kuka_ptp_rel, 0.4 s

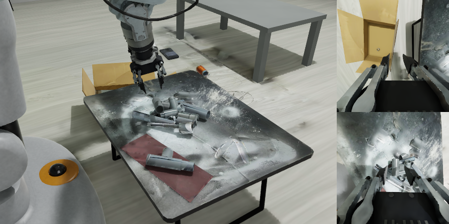R joints 44 85 -95 98 114 -39 26, 437 108 349, 28 18 -94, 92 -32 21, 46. L joints -57 -54 139 -76 -131 38 6, 523 416 327, 7 2 -100, -17 -98 -3, 35. Camera 28 -651 823, 44 72 -54, 85 -52 0

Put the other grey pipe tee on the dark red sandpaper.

R: PTP_REL {A1 -4.08, A2 3.17, A3 -3.56, A4 -6.13, A5 -5.74, A6 2.34, A7 -5.02}
R: GRIP(46.5)
L: GRIP(35.3)
